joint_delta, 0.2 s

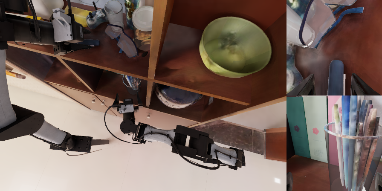R joints 79 144 90 53 69 0, 257 121 94, 98 17 0, 17 -98 2, 98. L joints -13 102 143 -90 35 67, 330 226 411, 39 -68 -62, -89 -13 -43, 43. Camera 43 25 781, 30 2 -95, 8 -100 0

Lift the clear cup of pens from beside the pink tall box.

R515528531487604505500 L500500500500500500499
